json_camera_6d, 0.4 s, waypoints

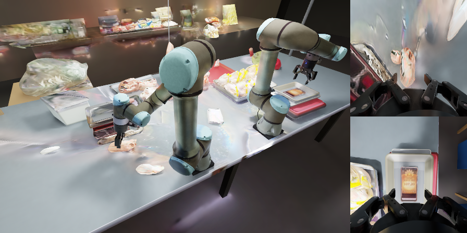R 927 -258 1277, -1 78 62, 41 57 -71, 88. L -319 151 1010, -21 76 62, -3 63 -78, 83. Camera 813, 0 -78 -63
{"right": {"position": [0.927, -0.258, 1.277], "rotation": [0.912, -0.252, 0.324, 0.410, 0.569, -0.712], "gripper": 0.088}, "left": {"position": [-0.319, 0.151, 1.010], "rotation": [0.978, 0.179, 0.109, -0.028, 0.625, -0.780], "gripper": 0.083}}

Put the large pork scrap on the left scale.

{"right": {"position": [0.926, -0.258, 1.276], "rotation": [0.912, -0.251, 0.325, 0.410, 0.569, -0.713], "gripper": 0.088}, "left": {"position": [-0.328, 0.188, 1.039], "rotation": [0.979, 0.172, 0.105, -0.028, 0.632, -0.774], "gripper": 0.083}}
